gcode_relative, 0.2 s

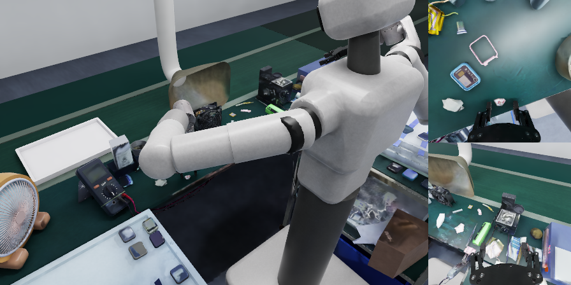R 359 -435 278, 76 30 -58, 37 -93 0, 70. L 388 257 25, 0 -1 -100, -41 -91 1, 43. Camera -321 717 847, 60 -49 -63, -63 -77 0

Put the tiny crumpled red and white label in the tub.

T2 G91 G1 X0.1 Y0.7 Z-5.0 A0.2 B-0.1 C-0.1 S42.0
